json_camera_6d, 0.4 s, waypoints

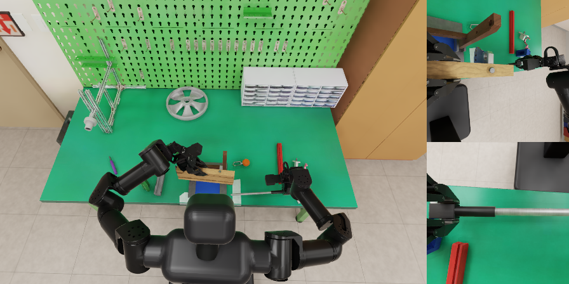R 397 272 1444, 2 57 82, -5 -82 57, 26. L -44 141 1259, 70 47 54, -12 82 -56, 28. Camera 1428, 0 -54 -84
{"right": {"position": [0.397, 0.272, 1.444], "rotation": [-0.998, 0.058, -0.011, -0.054, -0.821, 0.568], "gripper": 0.026}, "left": {"position": [-0.044, 0.141, 1.259], "rotation": [0.706, -0.326, -0.629, -0.116, 0.823, -0.556], "gripper": 0.028}}

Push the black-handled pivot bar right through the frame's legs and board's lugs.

{"right": {"position": [0.392, 0.206, 1.416], "rotation": [-0.995, 0.048, 0.082, -0.036, -0.989, 0.142], "gripper": 0.012}, "left": {"position": [-0.044, 0.141, 1.259], "rotation": [0.705, -0.328, -0.628, -0.114, 0.823, -0.557], "gripper": 0.015}}
